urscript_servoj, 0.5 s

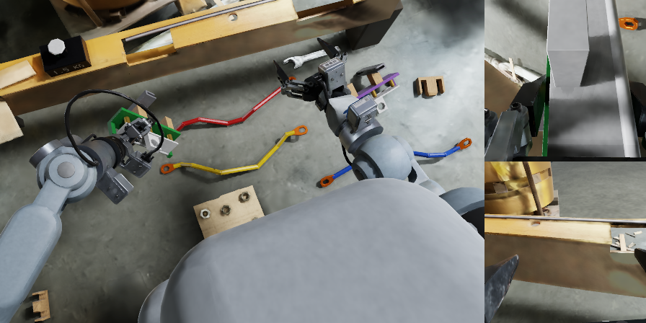R joints -102 71 30 128 16 -12 3, 417 -212 375, 95 14 -28, 14 -99 -1, 101. L joints 51 -32 12 -112 59 -21 43, 411 142 237, 38 -41 -83, -23 83 -51, 54. Camera 101 23 1206, 16 -6 -98, -35 -94 0
servoj([-1.7731, 1.2305, 0.5260, 2.2332, 0.2799, -0.2118, 0.0490]) # right
rq_move(0) # right
servoj([0.8839, -0.5630, 0.2169, -1.9613, 1.0264, -0.3635, 0.7447]) # left
rq_move(119) # left

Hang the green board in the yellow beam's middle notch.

servoj([0.7111, -0.7298, 0.3473, -2.0923, 1.2903, -0.3778, 1.1093]) # left
rq_move(223) # left
